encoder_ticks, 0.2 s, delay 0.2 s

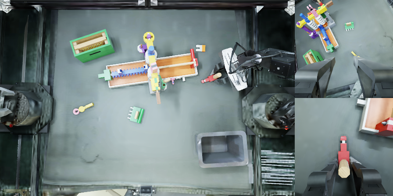R joints -49 -8 59 26 35 92, 133 -271 13, -8 25 -97, 94 34 1, 22. L joints -4 -63 32 3 77 20, 11 308 320, 0 -68 -73, -92 29 -27, 32. Camera -5 -7 717, 7 1 -100, 1 -100 0
1492,1953,2716,2342,2443,3090,22,2004,1331,2410,2082,2928,2271,32

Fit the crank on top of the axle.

1490,1892,2689,2298,2526,3144,0,2004,1331,2410,2082,2928,2271,32
